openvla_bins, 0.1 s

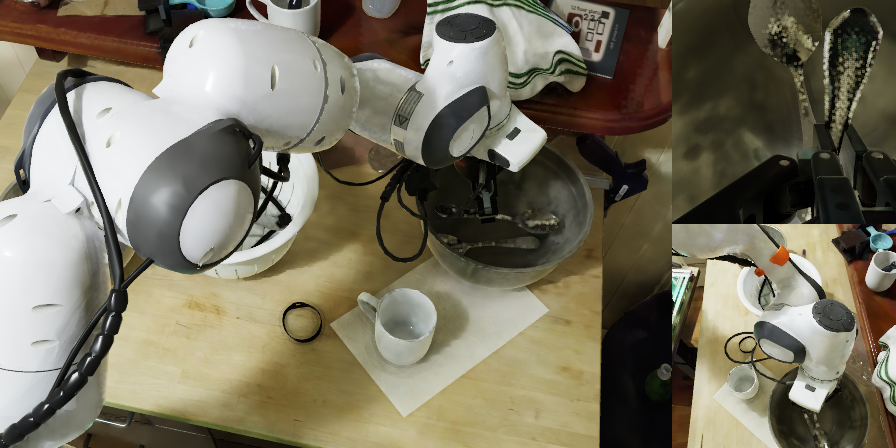R 223 -17 1116, 22 60 77, 1 -79 62, 11. Camera 1025, 0 -55 -84

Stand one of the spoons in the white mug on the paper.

124 123 113 130 122 135 1
